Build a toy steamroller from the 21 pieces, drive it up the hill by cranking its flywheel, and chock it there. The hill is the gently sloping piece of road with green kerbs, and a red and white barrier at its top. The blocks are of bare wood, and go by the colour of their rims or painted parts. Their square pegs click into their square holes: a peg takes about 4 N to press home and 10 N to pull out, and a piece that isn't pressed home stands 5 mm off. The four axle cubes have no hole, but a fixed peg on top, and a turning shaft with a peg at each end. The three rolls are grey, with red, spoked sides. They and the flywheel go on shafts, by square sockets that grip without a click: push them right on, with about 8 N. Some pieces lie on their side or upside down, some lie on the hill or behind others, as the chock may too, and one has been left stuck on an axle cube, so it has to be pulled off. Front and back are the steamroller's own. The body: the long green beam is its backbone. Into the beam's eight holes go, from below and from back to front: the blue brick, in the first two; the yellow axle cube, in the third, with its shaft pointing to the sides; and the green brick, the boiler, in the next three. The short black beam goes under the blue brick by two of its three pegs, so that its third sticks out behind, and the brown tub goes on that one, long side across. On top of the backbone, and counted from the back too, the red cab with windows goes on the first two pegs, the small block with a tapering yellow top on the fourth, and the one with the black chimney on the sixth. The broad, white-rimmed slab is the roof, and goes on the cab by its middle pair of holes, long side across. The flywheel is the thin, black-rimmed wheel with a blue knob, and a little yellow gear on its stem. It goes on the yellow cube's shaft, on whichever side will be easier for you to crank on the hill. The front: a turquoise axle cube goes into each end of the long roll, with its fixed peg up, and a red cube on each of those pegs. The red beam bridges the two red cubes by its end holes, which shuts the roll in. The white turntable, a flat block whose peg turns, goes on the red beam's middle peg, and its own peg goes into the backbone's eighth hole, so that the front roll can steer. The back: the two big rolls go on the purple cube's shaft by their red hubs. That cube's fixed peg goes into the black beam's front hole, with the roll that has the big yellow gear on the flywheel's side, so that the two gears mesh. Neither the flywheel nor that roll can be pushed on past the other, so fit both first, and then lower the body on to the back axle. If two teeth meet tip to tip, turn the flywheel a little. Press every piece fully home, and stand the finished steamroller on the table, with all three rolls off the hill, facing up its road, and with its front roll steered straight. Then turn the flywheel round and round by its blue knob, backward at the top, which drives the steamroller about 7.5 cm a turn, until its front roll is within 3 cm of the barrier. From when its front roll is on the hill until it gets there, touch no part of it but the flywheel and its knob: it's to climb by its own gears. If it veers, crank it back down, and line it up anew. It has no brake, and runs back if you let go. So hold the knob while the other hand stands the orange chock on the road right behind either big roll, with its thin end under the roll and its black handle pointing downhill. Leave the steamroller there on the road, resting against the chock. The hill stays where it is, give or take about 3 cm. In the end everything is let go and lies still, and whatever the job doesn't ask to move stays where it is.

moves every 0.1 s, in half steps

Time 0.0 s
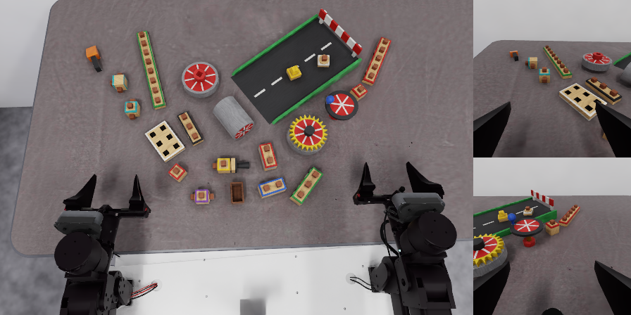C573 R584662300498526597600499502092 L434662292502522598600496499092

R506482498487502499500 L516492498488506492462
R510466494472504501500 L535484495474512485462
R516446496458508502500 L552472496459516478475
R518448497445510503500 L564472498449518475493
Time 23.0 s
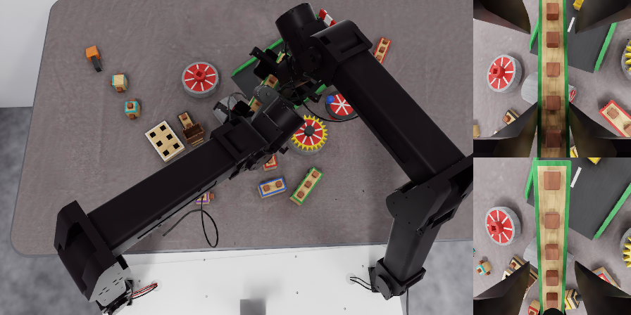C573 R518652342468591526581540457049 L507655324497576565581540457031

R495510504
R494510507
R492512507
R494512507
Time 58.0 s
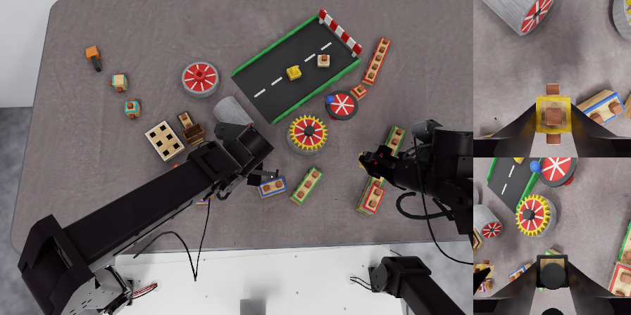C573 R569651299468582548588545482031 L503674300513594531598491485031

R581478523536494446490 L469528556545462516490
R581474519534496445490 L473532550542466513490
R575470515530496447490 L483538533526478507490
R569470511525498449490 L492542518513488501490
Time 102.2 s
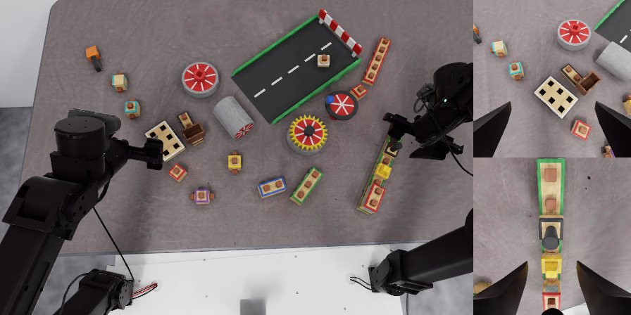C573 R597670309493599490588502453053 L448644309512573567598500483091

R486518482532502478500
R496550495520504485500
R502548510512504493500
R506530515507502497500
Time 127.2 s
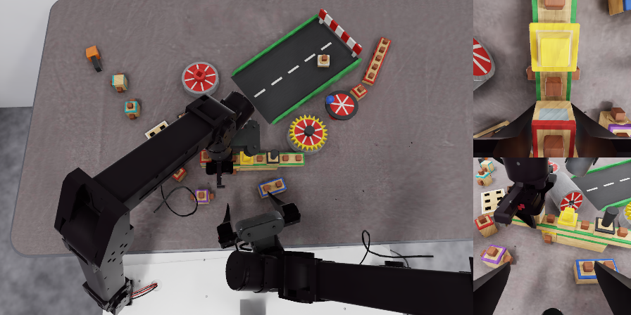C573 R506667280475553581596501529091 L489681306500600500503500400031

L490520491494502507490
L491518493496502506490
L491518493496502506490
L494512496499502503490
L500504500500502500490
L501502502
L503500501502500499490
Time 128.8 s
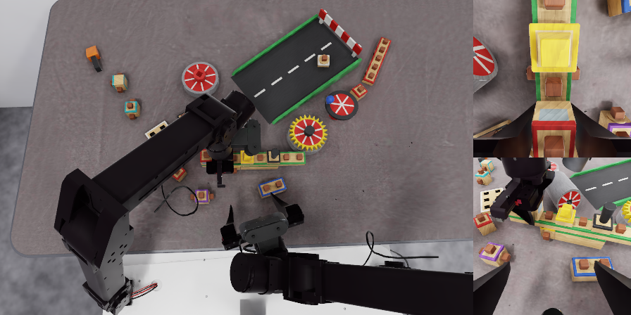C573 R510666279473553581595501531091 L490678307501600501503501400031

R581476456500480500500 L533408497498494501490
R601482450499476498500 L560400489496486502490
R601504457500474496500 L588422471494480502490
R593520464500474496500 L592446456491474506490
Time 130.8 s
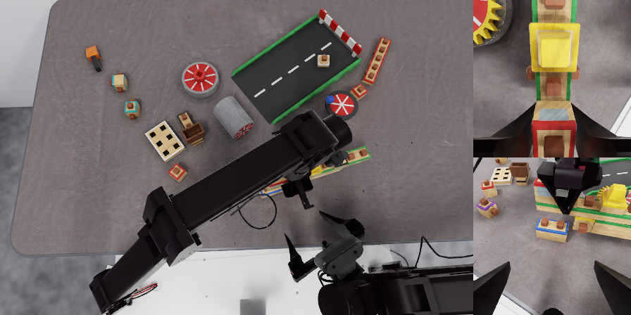C573 R536667267455553572585501553091 L527669292499600499532500405031

hold
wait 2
L502504499502498499490
L504508498
L504518498
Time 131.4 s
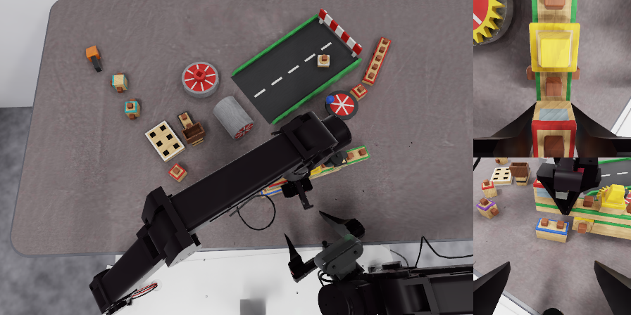C573 R536667267455553572585501553091 L527670292499600500532500405031

L501524497
L500524500
L503514501
L503512501
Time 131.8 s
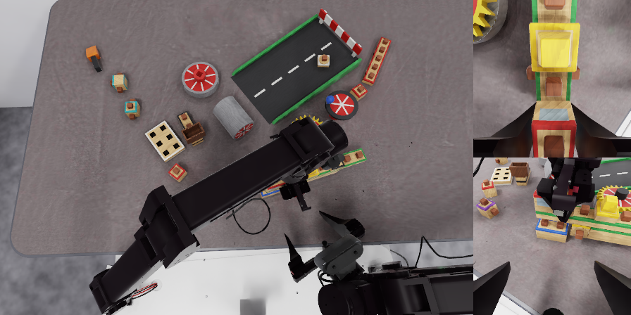C573 R536667267455553572585501553091 L527674292499600500532500405031

L502512499
L500516500
L500516500
L501514502
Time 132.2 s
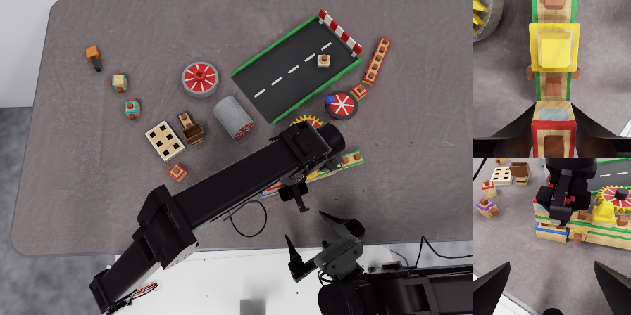C573 R536667267455553572585501553091 L526676291499600500532500405031

L501508502
L503504501
hold
hold
L497502499
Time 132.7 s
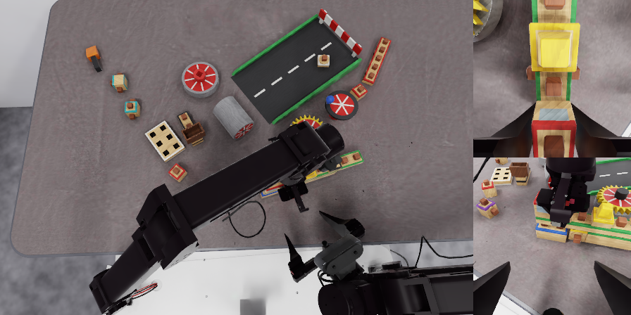C573 R536667267455553572585501553091 L526677292499600500533500405031

L495504498
L496506500
L498506501
L498508501
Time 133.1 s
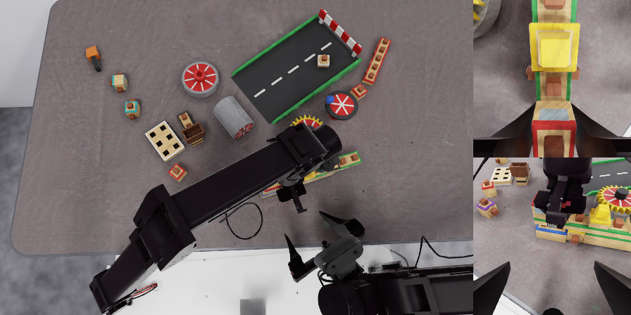C573 R536667267455553572585501553091 L525678291499600500533500406031

L497508499
L497506499
L497504499
L496504500
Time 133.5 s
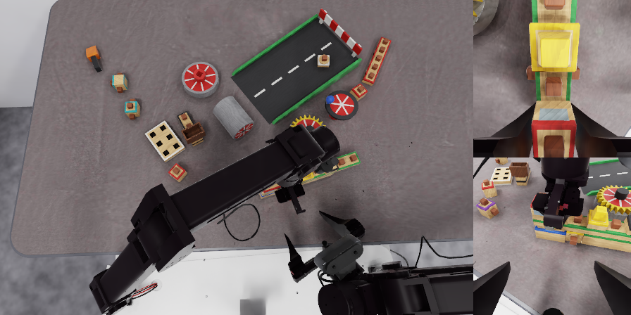C573 R536667267455553572585501553091 L525679291499600500533501406031

L496504500
hold
hold
L503502501
L504502500
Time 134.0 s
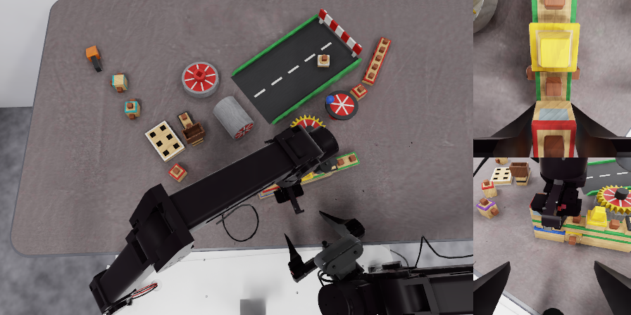C573 R536667267455553572585501553091 L525679291499600500533501405031

L504502500
hold
L502504499
L502504499
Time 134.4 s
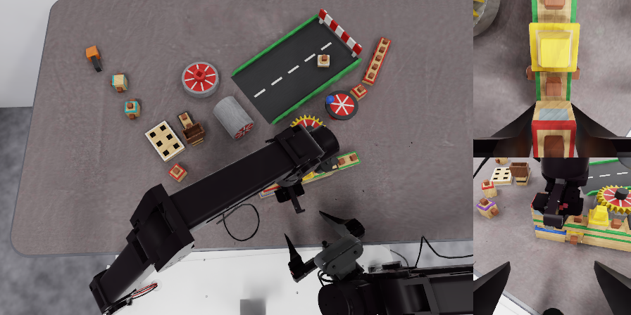C573 R536667267455553572585501553091 L525679291500600501533501405031

hold
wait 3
L500508500
L501516502498500501490
L500526500497500503490
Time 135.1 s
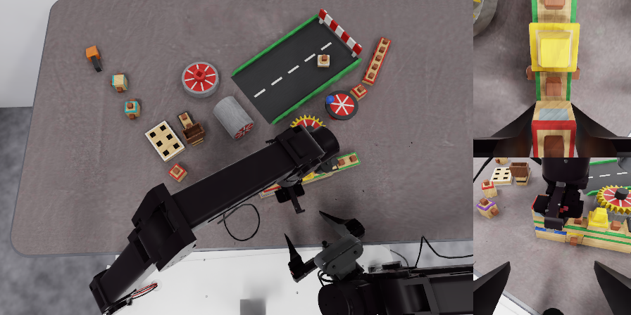C573 R536667267455553572585501553091 L525679291499600500532501405031

L497532499
L497534497497498503490
L496534495495498504490
L497528497495498504490
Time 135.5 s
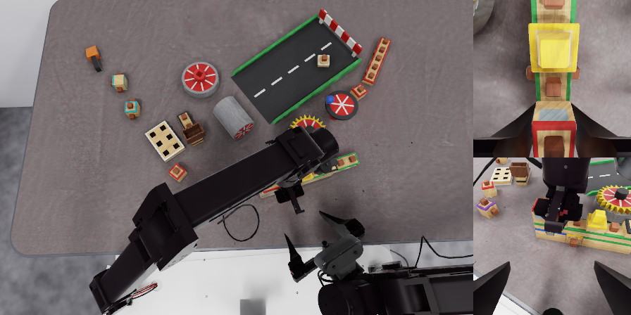C573 R536667267455553572585501553091 L525681291499600500532500405031

L497528497495498504490
L499516498498498501490
L503504501499498498490
L503502503
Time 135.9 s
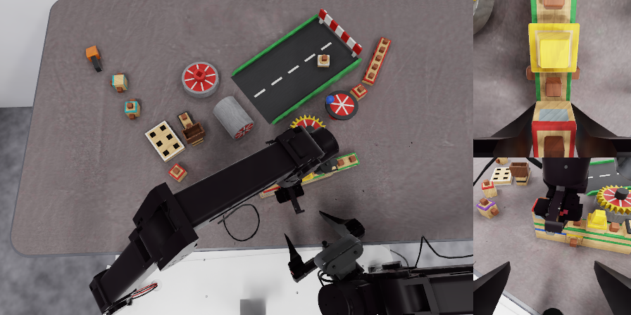C573 R536667267455553572585501553091 L525681291499600500532500405031

L503498503501498497490
hold
hold
hold
hold
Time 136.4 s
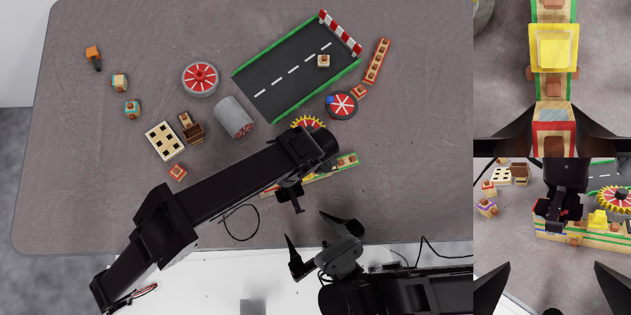C573 R536667267455553572585501553091 L525681291499600500532500405031

hold
hold
hold
hold
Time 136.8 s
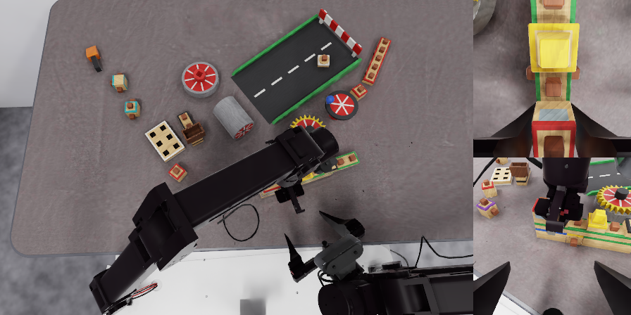C573 R536667267455553572585501553091 L525681291499600500533500406031

hold
L503470501
L503438501
L471414503498488501490
L438412501495476504490
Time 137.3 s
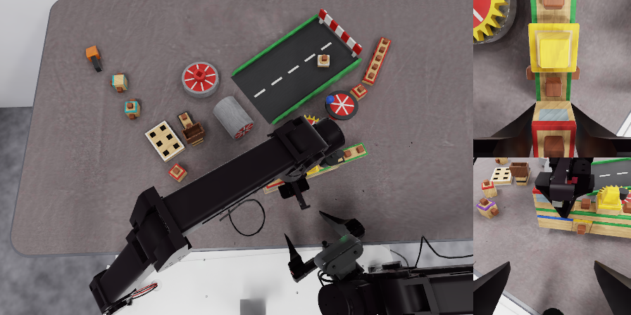C573 R536667267455553572585501553091 L525670293502600501536501407031

L414418500494466507490
L409422505497462503490
L405432495497460503490
L404438492495460504490
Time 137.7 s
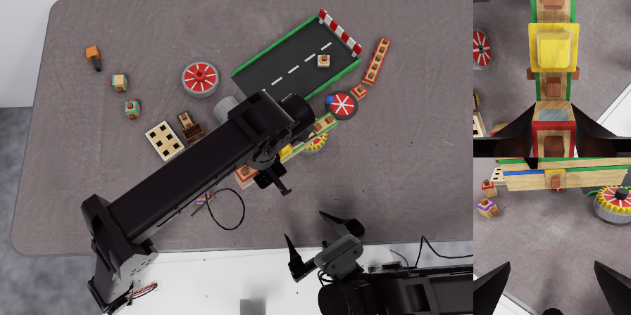C573 R536667267455553572585501553091 L509655294502600501558500419031

R474488506497502497500 L403444485495458504490
R446476511493502494500 L404448481497458503490
R412470523489500494500 L404454483497454503490
R397474533487500490500 L408458486497452503490
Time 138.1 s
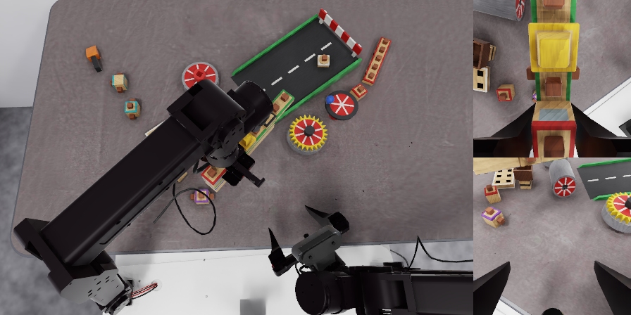C573 R525663270459559570586499551091 L492646293502600501579499438031

R389484545488498492500 L413466494495448504490
R391496555489498494500 L419472503495444504490
R399510565490496496500 L431484522495440504490
R401516570490496496500 L441492535497438503490
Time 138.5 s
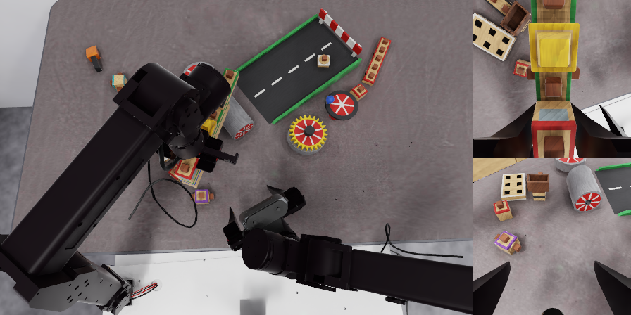C573 R505663282463565566586499550091 L479641296501600500596499471031

R409526578490496497500 L455502555497440503490
R414532585491496499500 L464510566497444503490
R430538582493496499500 L471522577497448503490
R438538577496494500500 L474528580497452503490
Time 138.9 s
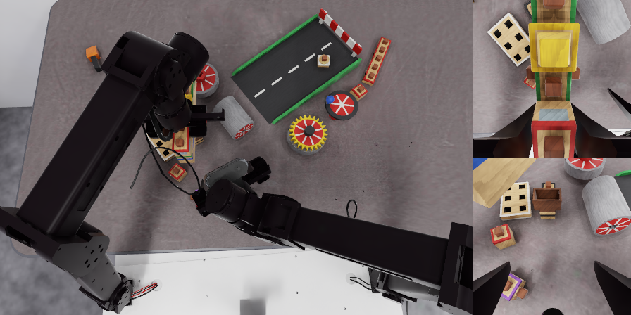C573 R490668298463569562586501551091 L474644311502600500600498507031

R455534559496494500500 L471536583497454503490
R469528547 L468540580497456503490
R483516522 L463544578497456503490
R492510507 L462546576497458503490
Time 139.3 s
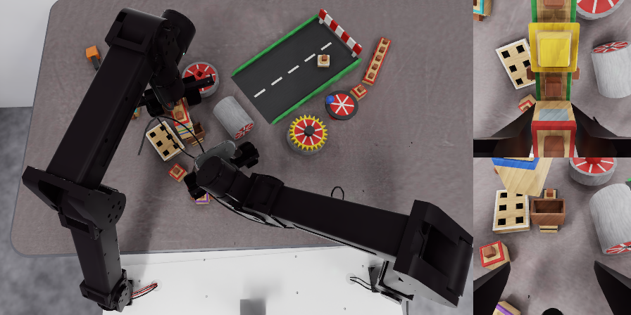C573 R485672306462570561585501552091 L468653328502600500594498535031

R496506500 L465552568497466503490
R496506500 L471556561497472503490
R496506500 L486550545497484503490
R496506500 L499542530499494503490
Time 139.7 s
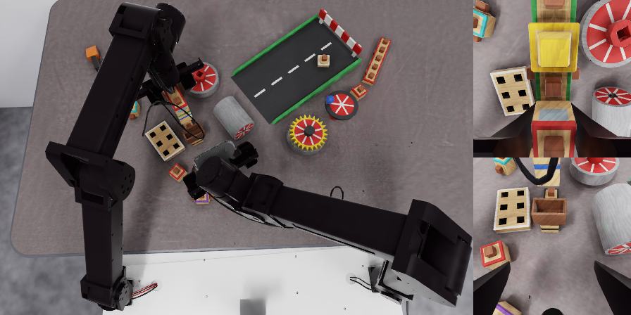C573 R485672306462570560585501553091 L464663340502600499587498550031

R497504499 L502520510
L498506501
L496498495498500505490
L495498493498500505490
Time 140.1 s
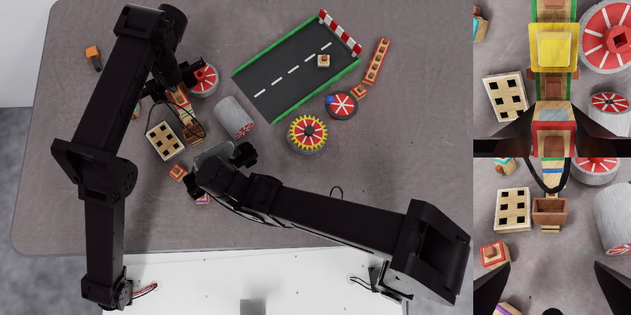C573 R485673306462570560585501553091 L465665341503600501586497550031

L494500491496502506490
L493502492496502506490
L493502494498502505490
L495500498
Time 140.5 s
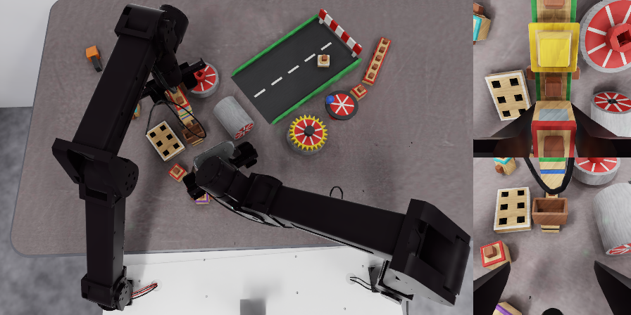C573 R484673306462570560585501553091 L465665341501600499587499550031

hold
hold
hold
hold
L499504498
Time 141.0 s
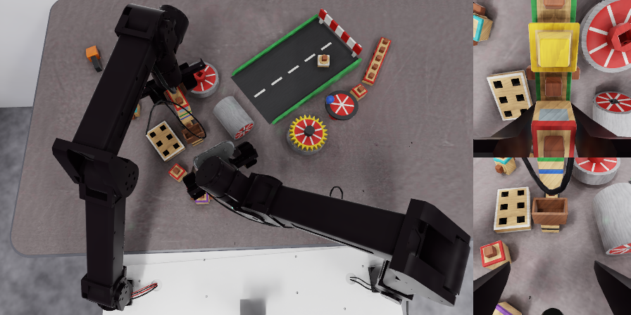C573 R485673306462570560585501553091 L464665340501600499587500549031

L499508498
L502514499
L503516501
L503518501
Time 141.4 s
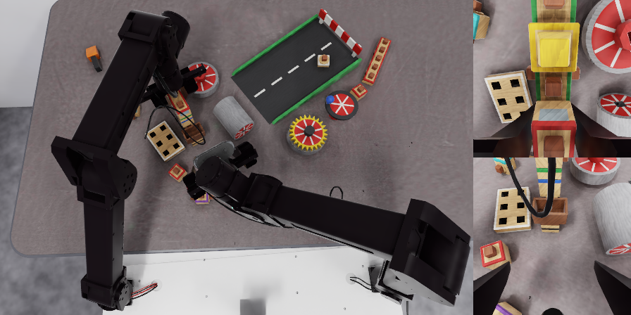C573 R485673306462570560585501553091 L464669339500600498587501549031

L503514501
L503512501
L503510501
L503510501
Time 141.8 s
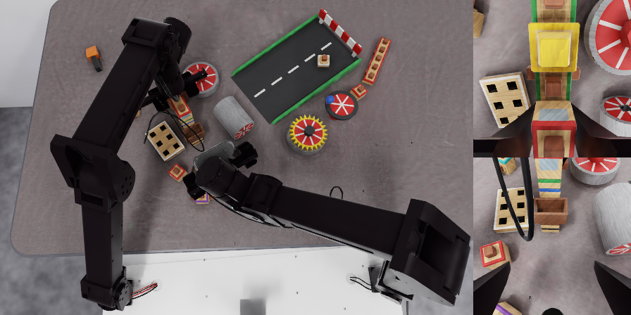C573 R485673306462570560585501553091 L465672339500600498587501549031

L501510502
L501506502
hold
L502496504
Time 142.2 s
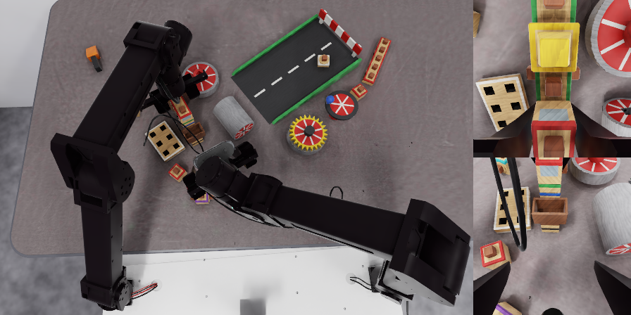C573 R485673306462570560585501553091 L465673339500600498587501549031

L501496502
L501496502
hold
hold
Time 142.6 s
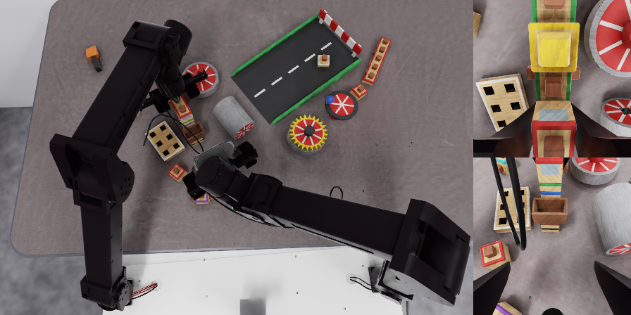C573 R485673306462570560585501553091 L465673339501600499587500549031

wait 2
L501502497
L504502494
L504504494
L503504497
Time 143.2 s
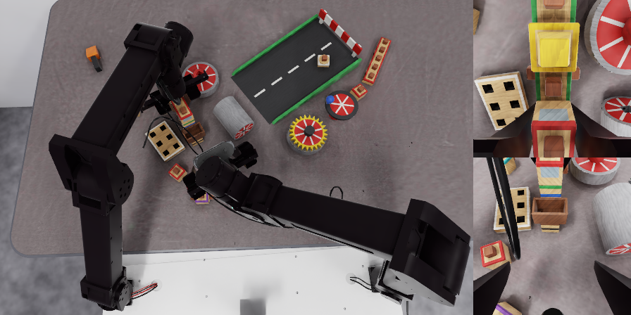C573 R485673306462570560585501553091 L465673338501600499587500549031

L501506497
L501508497
L503506497
L503504497
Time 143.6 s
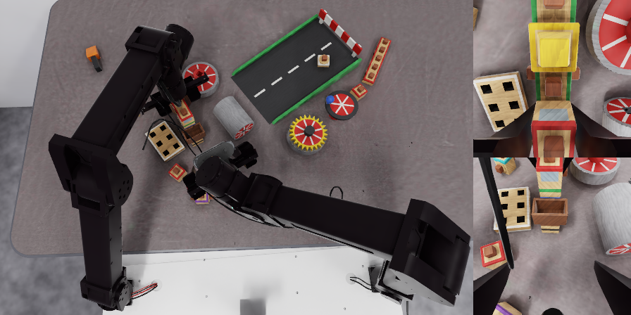C573 R485673306462570560585501553091 L465674338500600499587500549031

L502502495
L502502495
L503502497
hold
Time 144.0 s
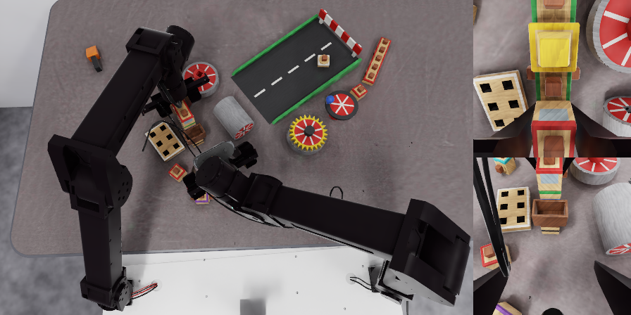C573 R485673306462570560585501553091 L466674337500600499587500549031

L500502500
L499502503
L499502503
L499502503
L498504501
L498506501
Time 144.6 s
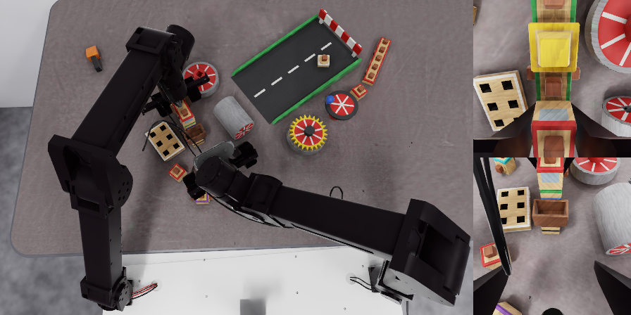C573 R485673306462570560585501553091 L466674338501600500587500549031

L498504501
hold
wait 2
L499508498499500503490
L499518498
